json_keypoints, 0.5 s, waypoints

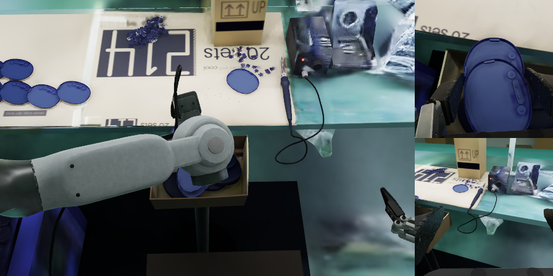R 422 -327 199, 94 26 -23, 27 -96 0, 100. L 622 47 16, 53 12 -84, 24 -97 1, 64. Camera 110 10 845, 53 -1 -85, -2 -100 0
{"right": {"points": [309.1, -358.2, 226.5, 405.7, -269.2, 198.7, 437.7, -385.2, 198.9]}, "left": {"points": [558.7, 31.6, 117.0, 632.4, 5.7, 16.7, 612.1, 87.4, 16.0]}}

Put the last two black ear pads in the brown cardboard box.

{"left": {"points": [524.5, 34.6, 96.6, 594.0, 13.3, -4.4, 582.8, 78.0, -4.4]}}
